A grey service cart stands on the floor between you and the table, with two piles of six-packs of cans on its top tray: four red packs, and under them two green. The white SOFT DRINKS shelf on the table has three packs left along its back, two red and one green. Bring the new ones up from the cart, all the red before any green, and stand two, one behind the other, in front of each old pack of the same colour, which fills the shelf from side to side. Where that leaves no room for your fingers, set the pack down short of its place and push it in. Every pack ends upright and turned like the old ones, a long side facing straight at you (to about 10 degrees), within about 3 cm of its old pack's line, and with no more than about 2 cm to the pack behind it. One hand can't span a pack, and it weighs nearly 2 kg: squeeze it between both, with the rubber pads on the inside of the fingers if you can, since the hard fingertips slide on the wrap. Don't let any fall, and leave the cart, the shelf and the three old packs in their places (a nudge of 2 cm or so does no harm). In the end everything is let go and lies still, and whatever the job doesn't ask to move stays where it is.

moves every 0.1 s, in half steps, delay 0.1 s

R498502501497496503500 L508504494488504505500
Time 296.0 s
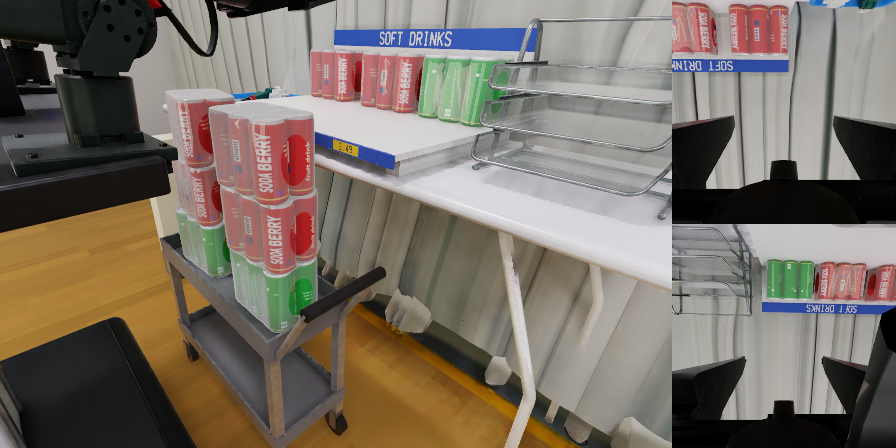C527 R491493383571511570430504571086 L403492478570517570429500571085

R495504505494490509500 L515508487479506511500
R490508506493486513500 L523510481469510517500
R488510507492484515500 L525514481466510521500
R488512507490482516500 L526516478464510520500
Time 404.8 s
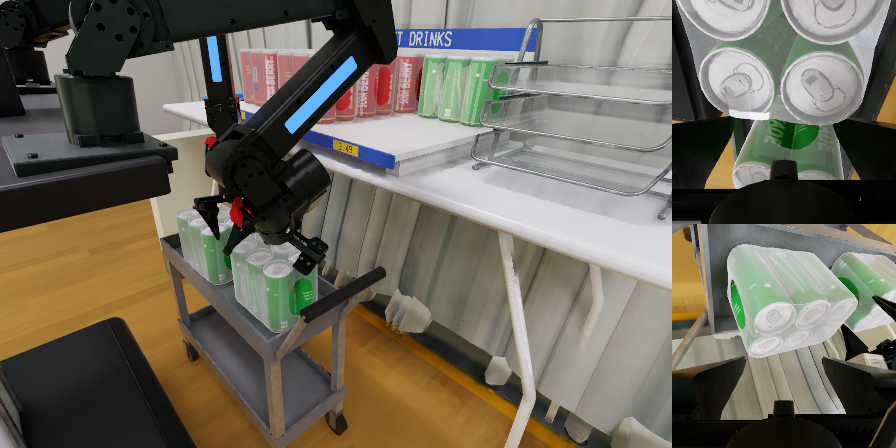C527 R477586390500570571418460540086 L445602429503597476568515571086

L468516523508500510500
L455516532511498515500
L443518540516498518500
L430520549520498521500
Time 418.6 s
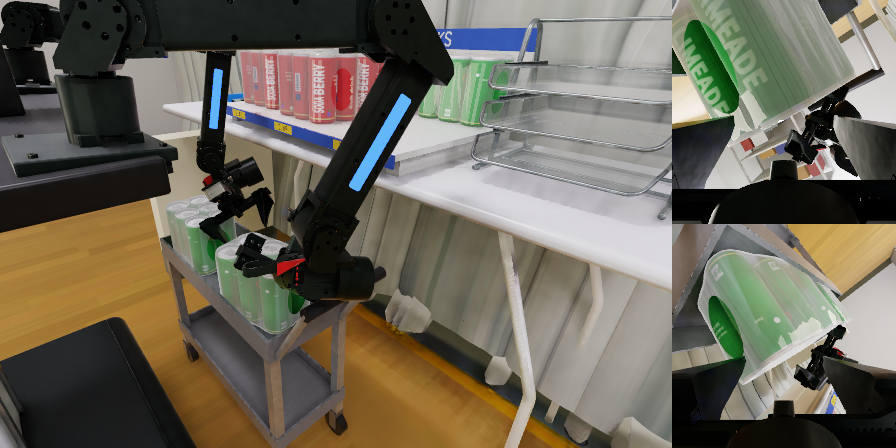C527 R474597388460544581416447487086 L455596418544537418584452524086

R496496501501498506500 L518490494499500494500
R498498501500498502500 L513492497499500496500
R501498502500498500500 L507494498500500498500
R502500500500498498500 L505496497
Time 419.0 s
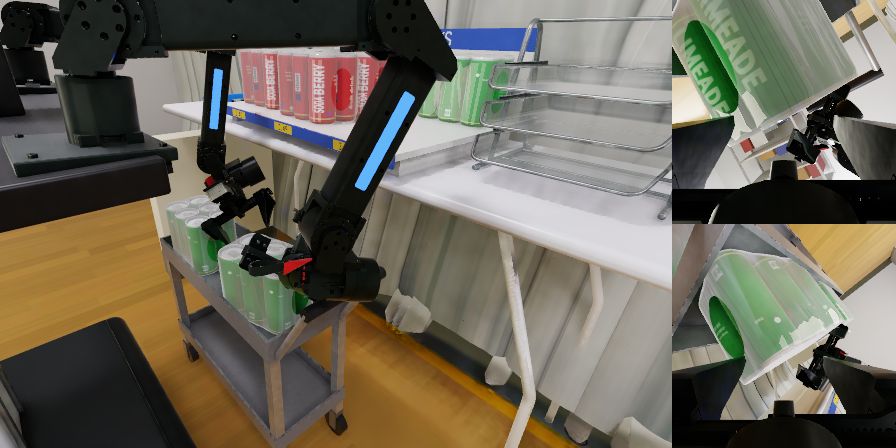C527 R475597388460544580417446487086 L456596417545537419584452524086

R506502501499498496500 L499498498500500502500
R510502502 L494500499
R512502501499498494500 L490504500497500505500
R510500500 L490502500497500505500
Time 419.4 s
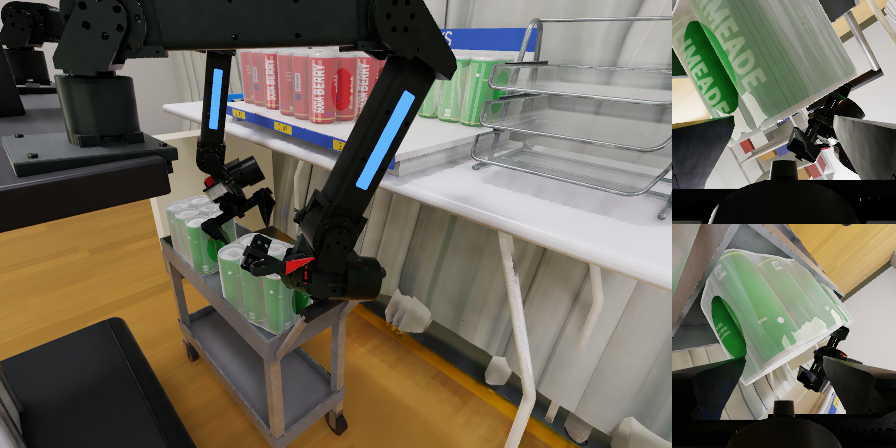C527 R476598388459545580416448487086 L456596417545537419584451524086

R506498499 L490502500497500505500
R504498501 L490502500
L488500497495500505500
L488500497495500505500
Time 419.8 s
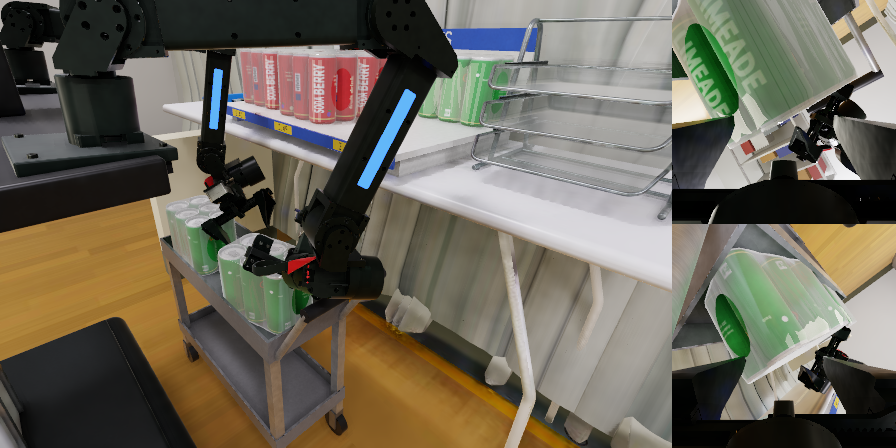C527 R477598388460546579415449487086 L456596417545538419584451524086

L488500497495500505500
L490498498
L494498499
L496498499
hold
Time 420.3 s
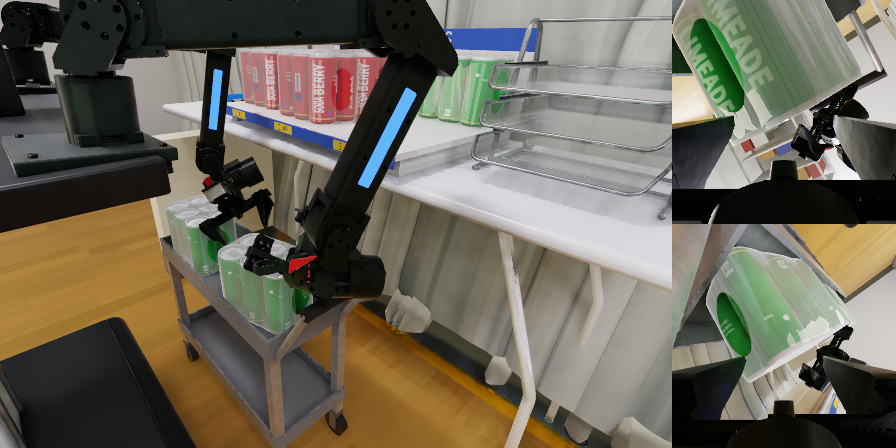C527 R477598388460546579415449486086 L455596417544538418585453524086

hold
hold
hold
R500500498501500502500 L501500502501496496500
R503498497503498505500 L503500505504492493500
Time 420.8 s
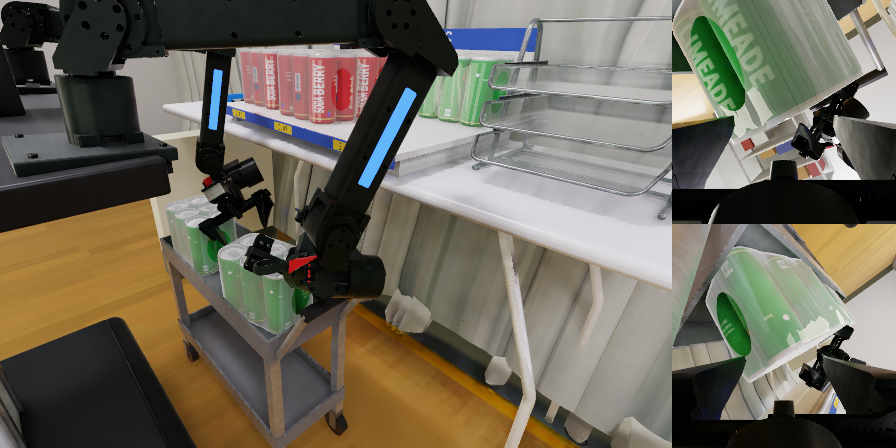C527 R477598388460546579415449486086 L455596416544537418585453524086

R494498499503498505500 L511498505504494493500
R482496500502498507500 L519498505503496495500
R471494501502498511500 L526494504504498493500
R465490502503498515500 L528490505507498489500
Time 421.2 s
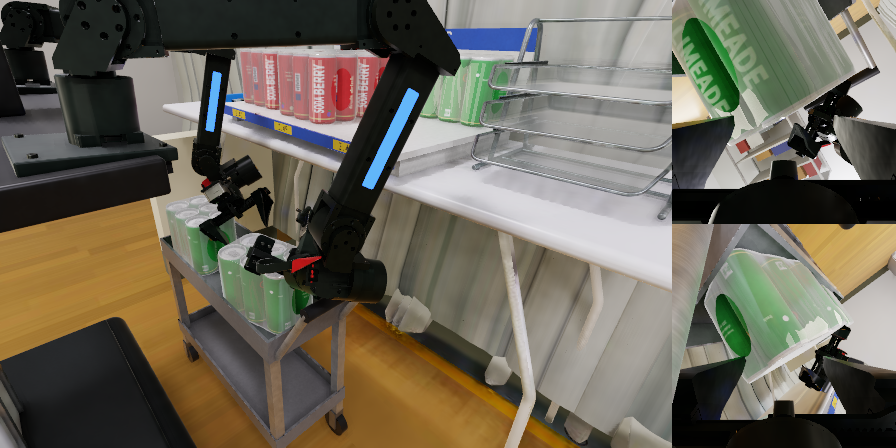C527 R477598388458545579416448485086 L456596417547536419583451527086

R463486501504500517500 L537482507508500483500
R454482501503500521500 L546476505509500480500
R452474503506502526500 L551466502506502475500
R447466508509504529500 L557454502506504468500
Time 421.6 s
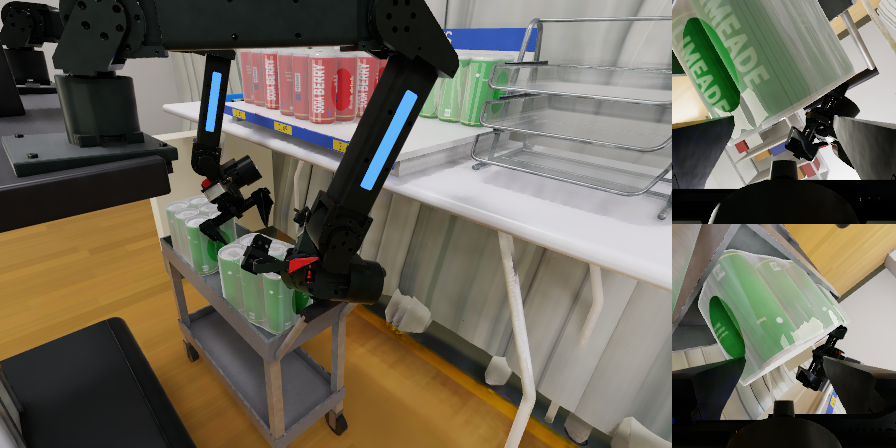C527 R476597388457544579417447485087 L456596417547536420583451527086

R444456511514504534500 L562440499503508464500
R441446514520506538500 L567428494499512461500
R440438516523506541500 L568422492496512458500
R439432520525508541500 L568414490494514455500
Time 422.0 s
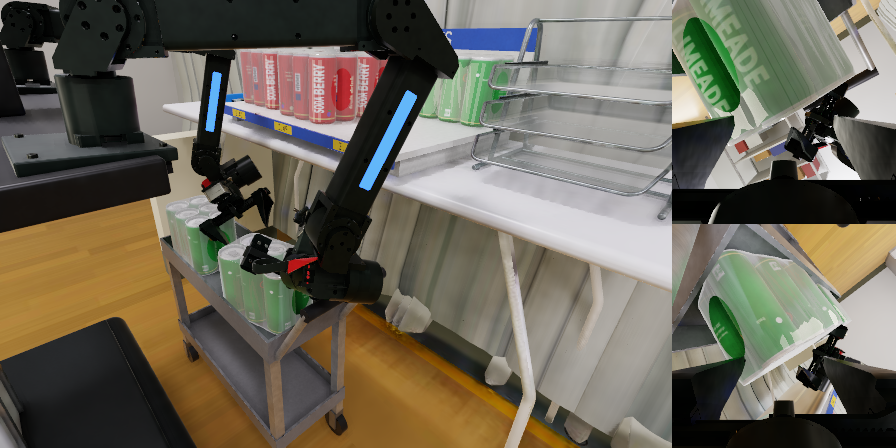C527 R475597388458544579417447485087 L456596417547536420583451527086

R437428522526508543500 L571408488493516453500
R435424523530508546500 L569404486491518451500
R437420524530508544500 L567400486491518453500
R440416525532508545500 L563396485489518452500
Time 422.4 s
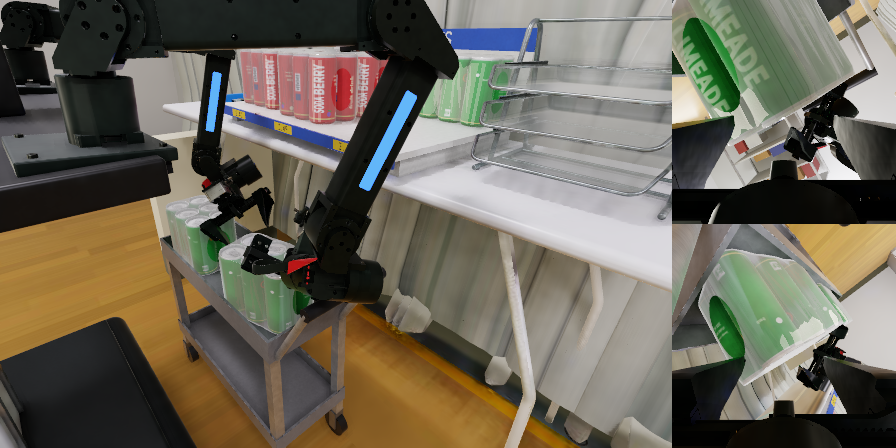C527 R476597388458544580416447485087 L456596417548536420583451527086

R440410525532508545500 L563392485489518452500
R439406524532508547500 L562390484491520453500
R437404524530508546500 L562388484491520453500
R433402523530508546500 L558390483491518453500
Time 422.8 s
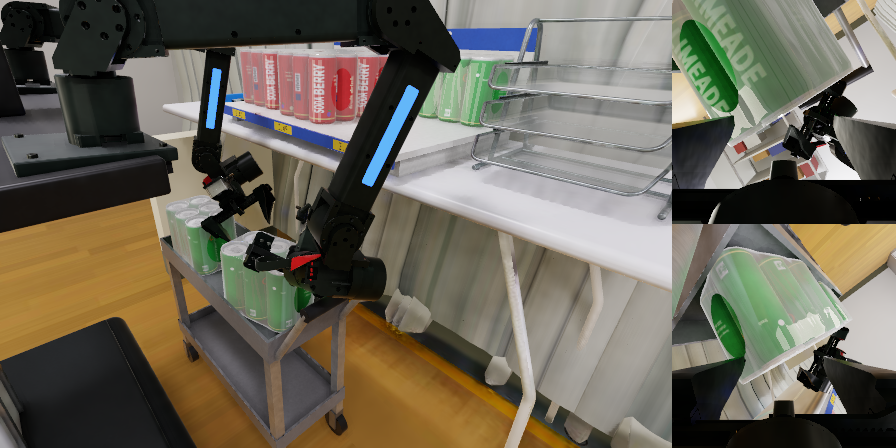C527 R477596388458544580416448484087 L457593417548535420582450528086

R433404523529508548500 L558390483491518453500
R433406523529508548500 L558390483491518453500
R433404523529508548500 L558390483491518453500
R433404523529508548500 L560390484491518453500
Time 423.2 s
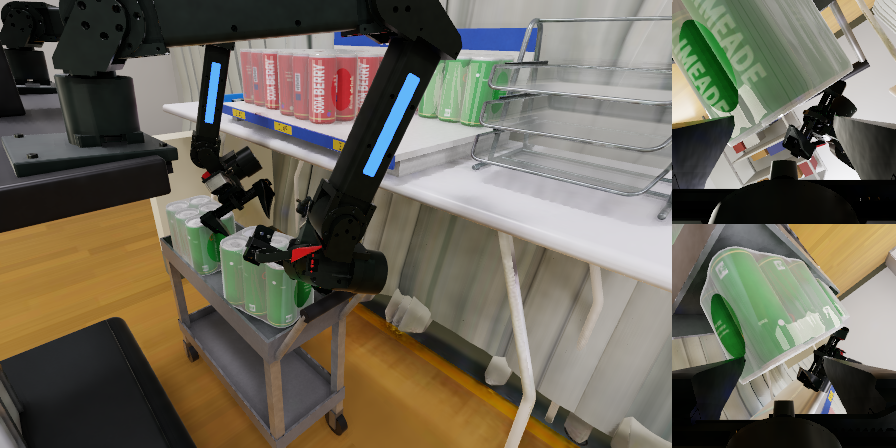C527 R477593388458544579416448484087 L457590417549535420582450528086

R433404523527508548500 L560390484493518453500
R433404523527508548500 L560390484493520451500
R433402523527508548500 L560388484493518451500
R431400522527508550500 L558386483493518451500
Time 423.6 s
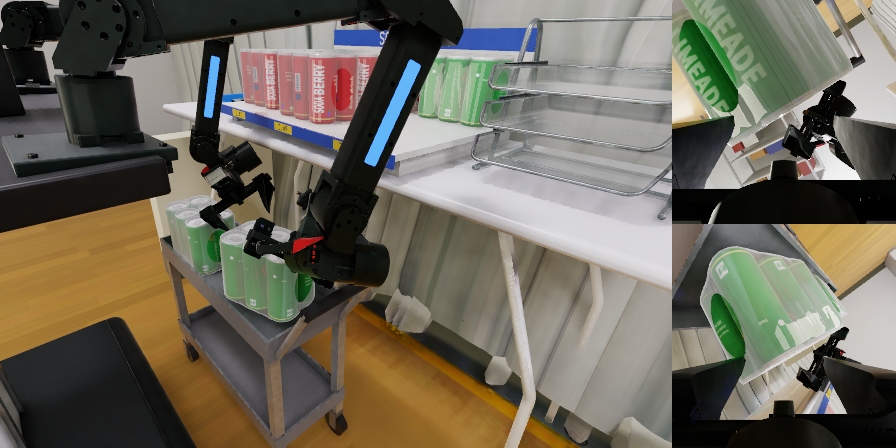C527 R477590389458544579416448484087 L457587418549535420582450529086

R431392520527508550500 L556376483493518451500
R431384520525506549500 L558370483495518452500
R435380521526506547500 L558366483495516452500
R435382521524508547500 L558366483495516452500
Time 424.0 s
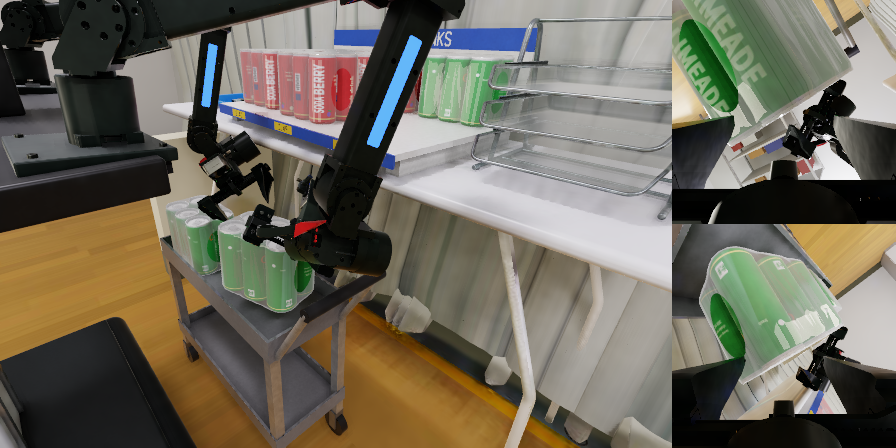C527 R476582389455541579418446482087 L455584418549537421583453529086

R500500500500500500500 L500500500500500500500
R500500500500500500500 L500500500500500500500
R494488501 L484546531508486518500
R479472503504504515500 L490550522509488514500
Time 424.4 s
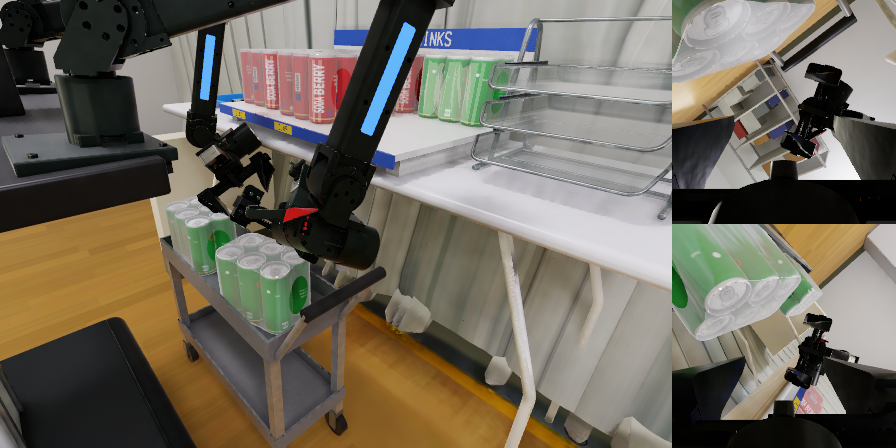C527 R470575390451532581424438479086 L457577415548531418581448527086

R497492503 L502518507
R503496503 L506506501
R503496503 L505502503
R501496502 L505502503
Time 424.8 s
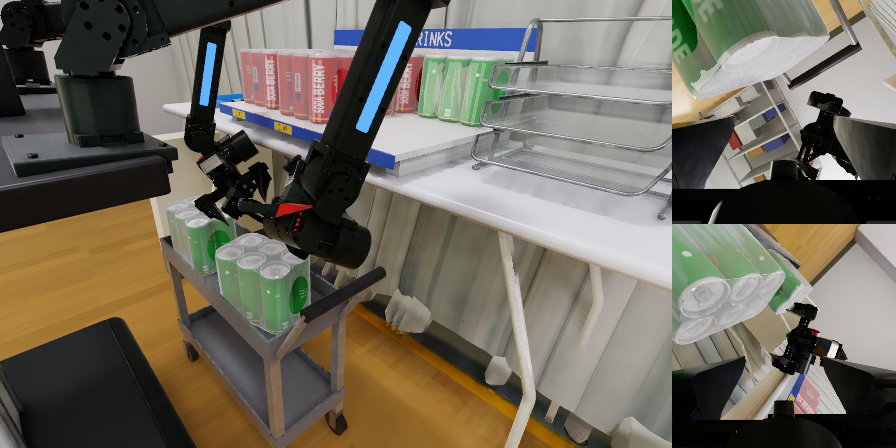C527 R468573390450530581426436479086 L456581417549535420582451529086

L505502503
L503502503
hold
hold
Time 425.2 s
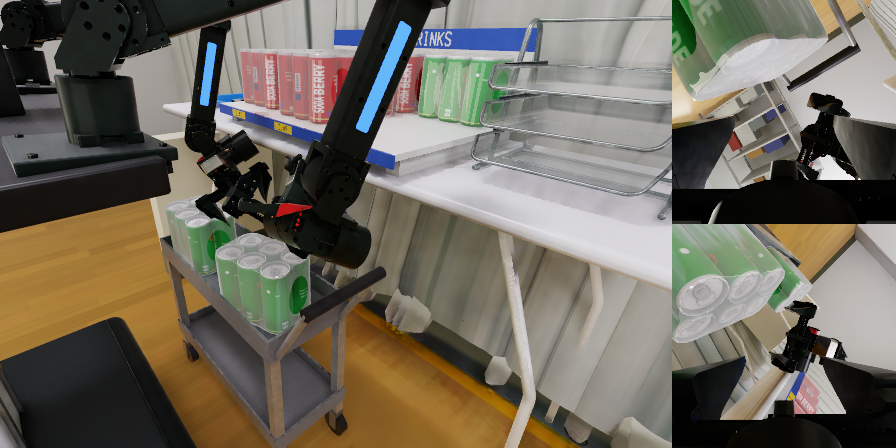C527 R468573391451529582427435479086 L456581417549535420582451529086

hold
hold
R504508499497502497500 L498502500508506500500
R511514498494506492500 L495506497518510502500
R515524497489508487500 L493510496528516505500
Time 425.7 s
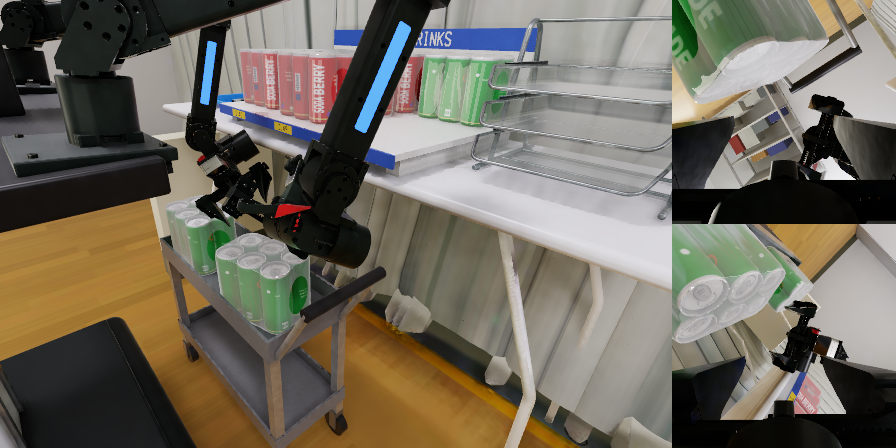C527 R468573391452530582426436480086 L456582417548538421583450526086

R519532496486510482500 L489512495534518506500
R521534497484510480500 L490512498536520505500
R523534497484510480500 L492510500536520503500
R517524498489506487500 L498506501522512501500
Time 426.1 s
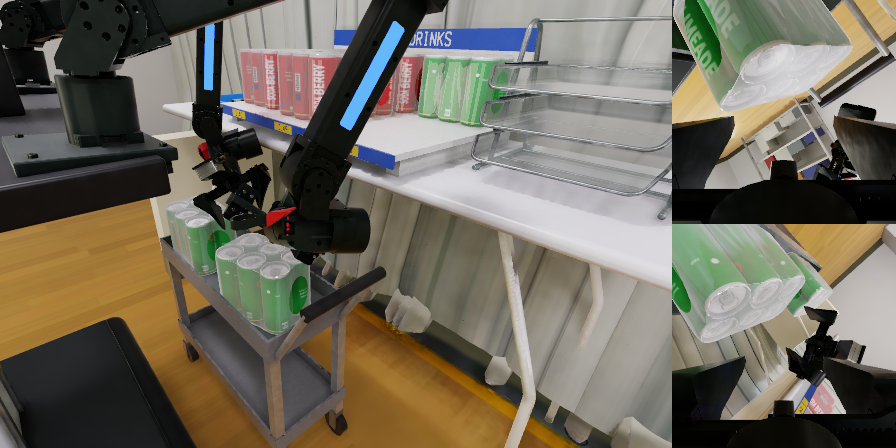C527 R471577390461540583419442489086 L453584416536556426587451506086

R513522497488506489500 L498506501520510503500
R511524497488506491500 L494506501520512503500
R511524497488506489500 L494504499522512503500
R509516498492504492500 L494504499514508503500
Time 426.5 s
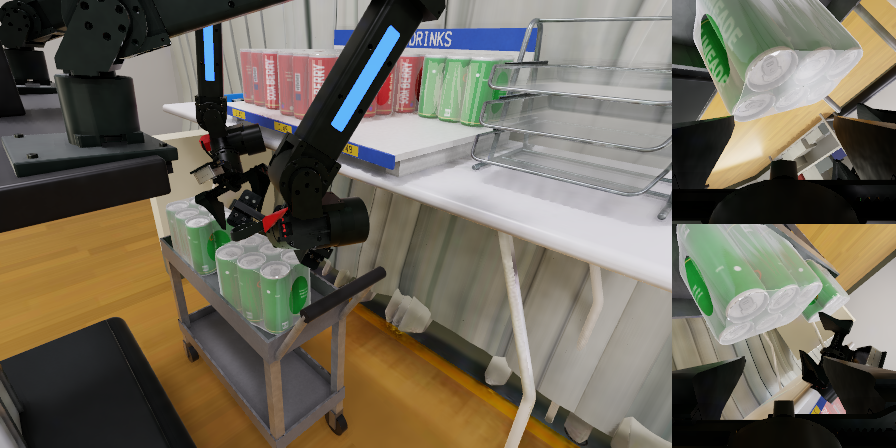C527 R473580390466546582416446496086 L453585416531566431587452493086

R507516498494504492500 L494504499512508503500
R509518498492506492500 L492504498514508503500
R509520496490506489500 L495504497517510504500
R511520497490506489500 L494504499517510504500
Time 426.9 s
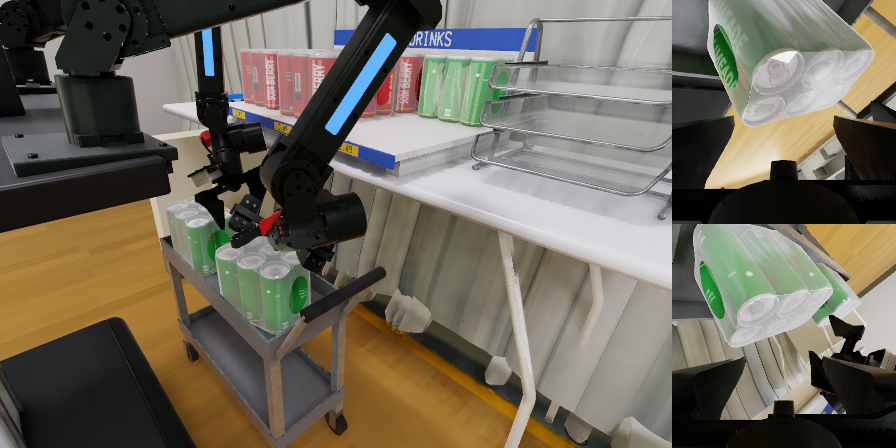C527 R474583389471551581413450501086 L452586416526574437587454482086

R509514498494504492500 L494504501509506504500
R504508499
R502506499
R500506498
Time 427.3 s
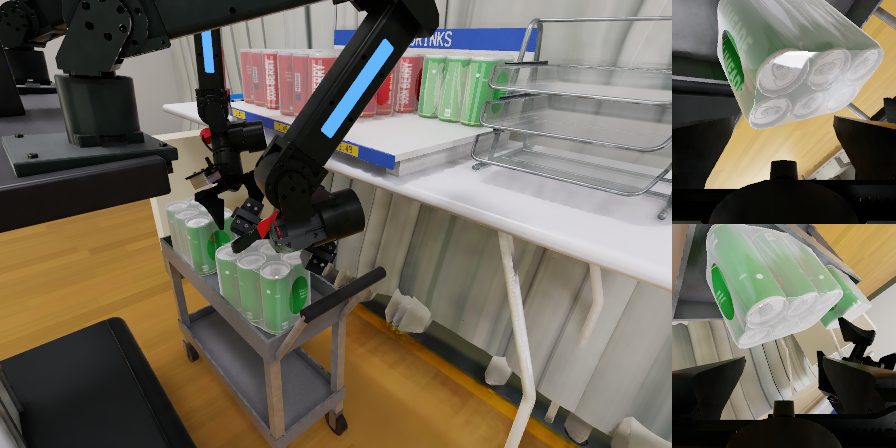C527 R476584389475554580412453504086 L451587415523577441587457477086

R500506498
R500504498
hold
hold
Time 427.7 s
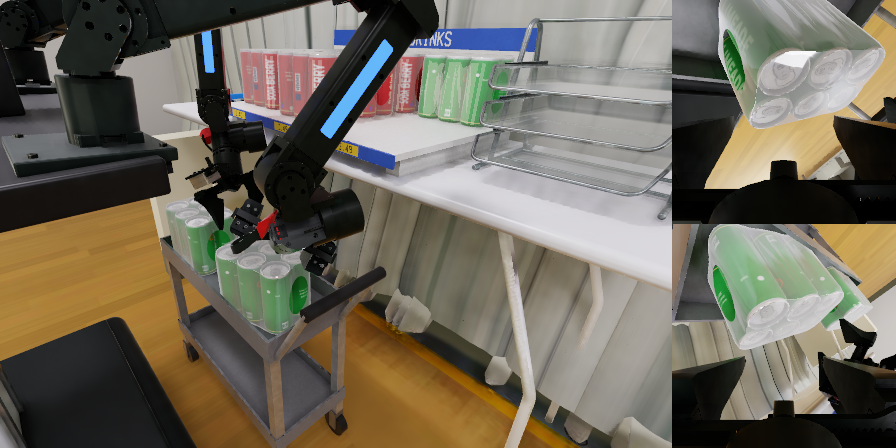C527 R476585389475555580412454504086 L451587415522578441587457477086

hold
hold
R500518500 L503512497
R502534500496498499500 L503524495
R504550501 L502540492
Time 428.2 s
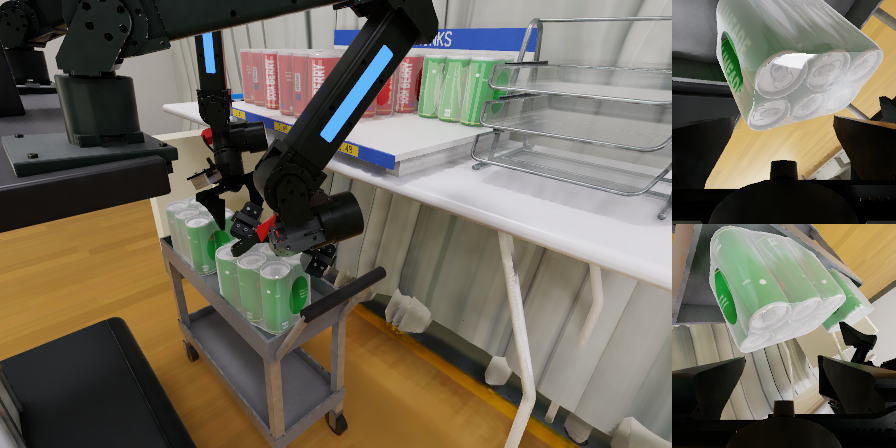C527 R476586389475555580411454504086 L452587416522577441587457477086

R504560501494498499500 L498548489498502500500
R500552500 L500542492
R502536500 L499532494
R499518504 L504516493
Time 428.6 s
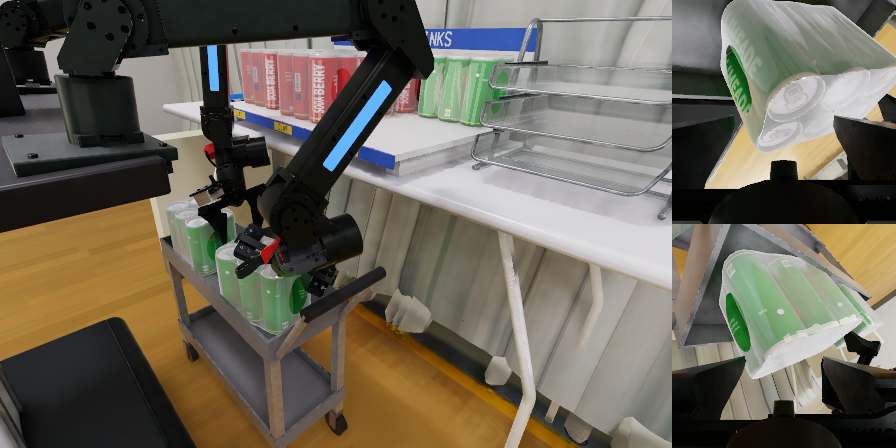C527 R476597389474558577411454505086 L452596415522577441587457476086

R495506505502498499500 L507506489
R492502508 L509502488496500499500
R490500508 L509504488
R482494508507498506500 L517494488493498494500
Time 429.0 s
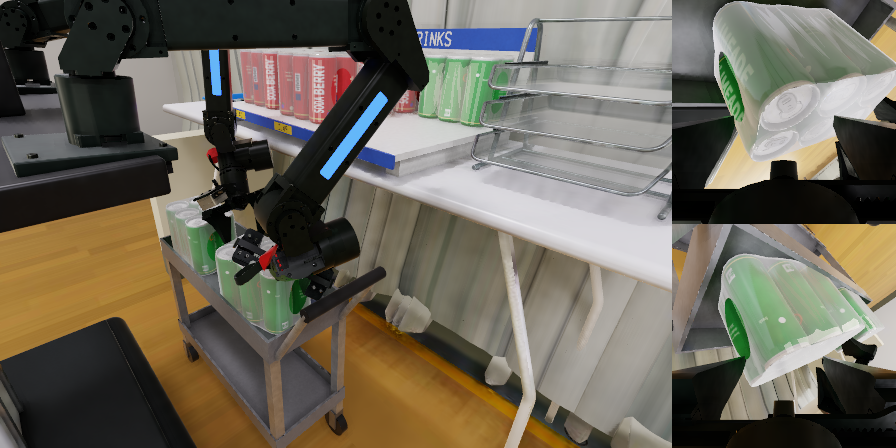C527 R474598390474558577411455504086 L455597414523577441586455476086

R474488504510496511500 L526484486490500489500
R460480505514494518500 L537472484488502483500
R447470508517490525500 L548462481487504478500
R460470505517486525500 L546458478478496474500
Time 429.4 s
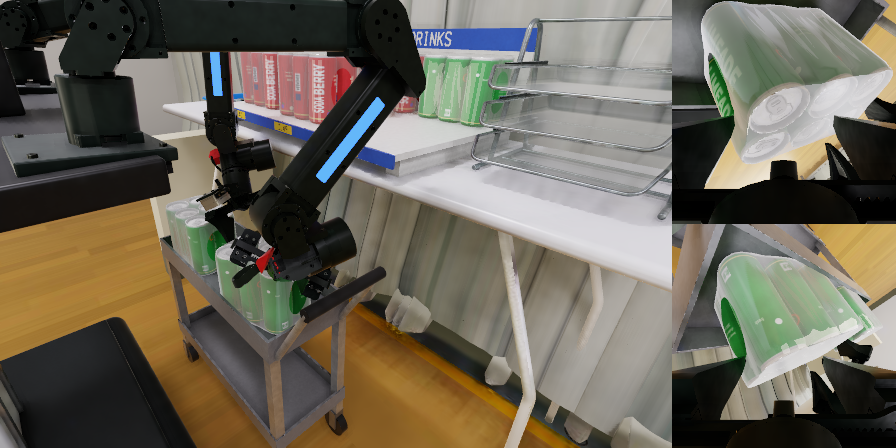C527 R474599390474556579411455503087 L456596413525576440585453477086

R468472505519480525500 L543454475468490470500
R468476503515482524500 L536462486461486474500
R469480501511486521500 L530472495458486479500
R475482502508490516500 L521480497456490487500
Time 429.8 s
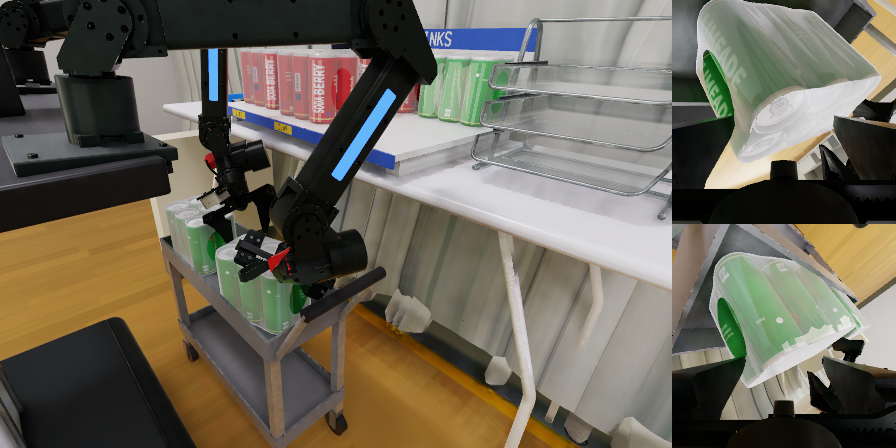C527 R474598390467553578413451497087 L456596414532570436586450488086

R481486504507492512500 L515486499454492495500
R487490503504494509500 L509492498455490499500
R493492502504496507500 L500498500458490502500
R485488503506494510500 L509492498468492496500
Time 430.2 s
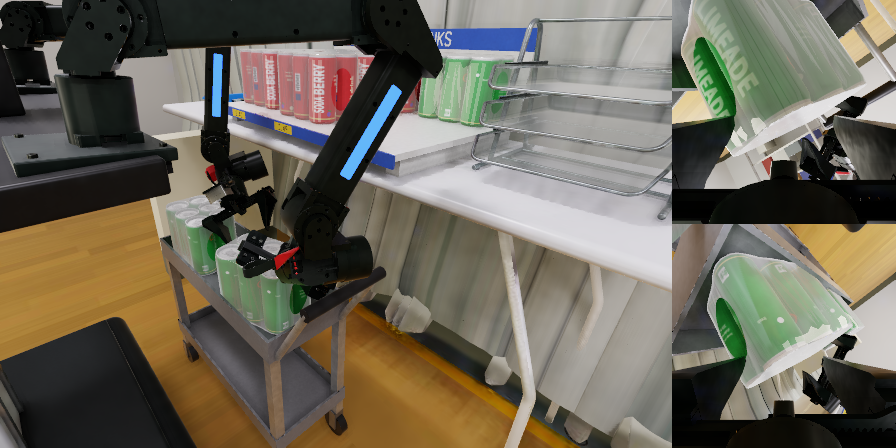C527 R474598389463552577414449493087 L456597417540550423587452513086

R477486503507494514500 L514486495479494493500
R465480502507494522500 L524478495489498485500
R454474501509494529500 L534470494495500478500
R446464503512494534500 L543456492494502472500
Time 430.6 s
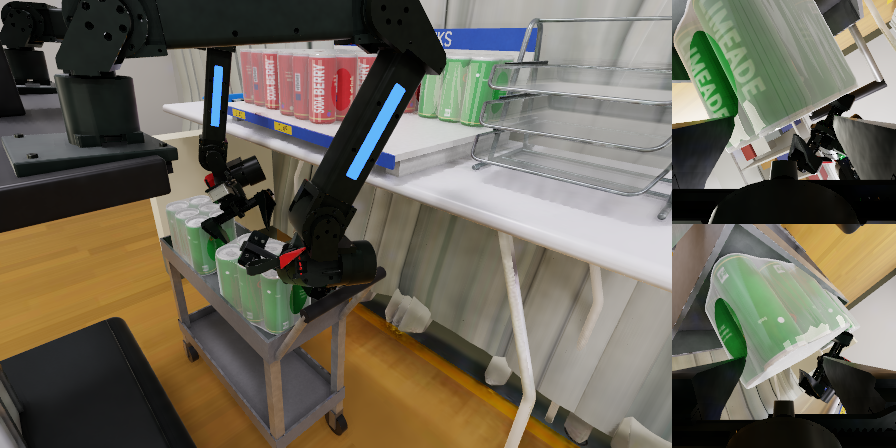C527 R475598389460551576415448491087 L456597418544542421586455523086

R438454508517494539500 L552442490492506465500
R434446511521498542500 L556432489489508460500
R429438514524500547500 L561420486489510454500
R428432515523500549500 L563412485487512452500
